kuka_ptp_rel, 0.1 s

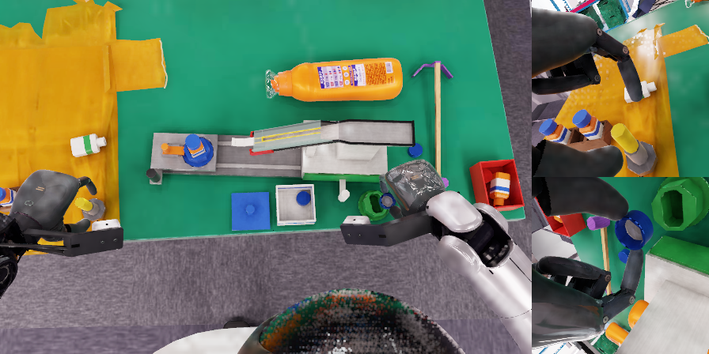R joints -9 -34 31 -117 43 48 25, 320 -230 100, 4 0 -100, 95 31 4, 27, tips 26 125 112, 34 127 152, 23 95 76, -2 102 77, -25 106 74. L joints 12 50 -5 -116 -34 -29 5, 308 335 133, 6 -16 -99, -98 16 -9, 45, tips 48 -119 121, 49 -137 149, 20 -97 66, 0 -104 68, -17 -108 66. Camera 145 9 985, 24 0 -97, -1 -100 0

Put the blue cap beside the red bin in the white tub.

R: PTP_REL {A1 -2.26, A2 3.89, A3 3.20, A4 2.15, A5 1.40, A6 1.03, A7 0.88}
R: GRIP(23.5)
L: GRIP(49.8)
